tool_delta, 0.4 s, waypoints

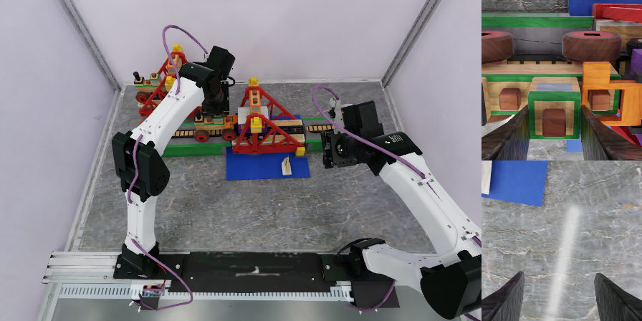R 242 667 378, -10 82 57, 99 0 16, 47. L -97 675 555, -1 87 50, 100 0 2, 31. Camera 850, -3 87 49, 100 3 0

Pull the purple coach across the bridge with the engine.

R500500500500500500501 L499401501500499499486
